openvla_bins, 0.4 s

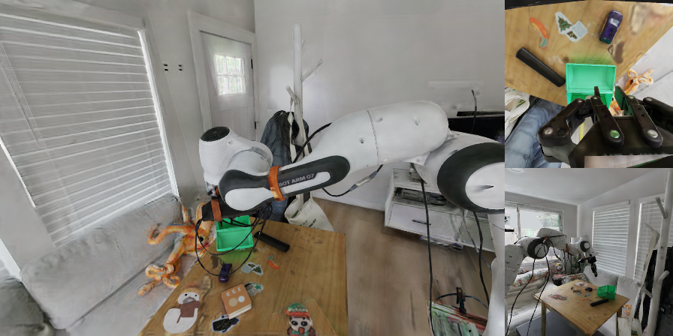R -87 183 695, 0 78 62, -98 12 -15, 30. Camera 578, -6 -93 -36

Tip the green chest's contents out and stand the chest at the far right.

128 128 127 128 128 128 87
